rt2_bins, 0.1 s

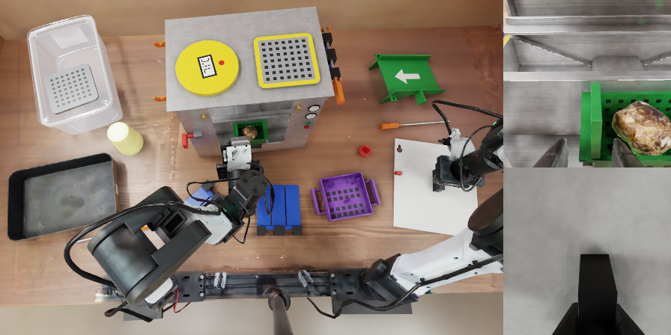R 255 -470 26, 1 0 -100, -17 -99 0, 14. L 342 69 88, 96 8 -28, 8 -100 -1, 25. Camera 64 30 783, 30 0 -96, -2 -100 -1

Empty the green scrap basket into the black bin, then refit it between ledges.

0 128 128 128 128 128 128 255 130 128 128 128 128 128 190
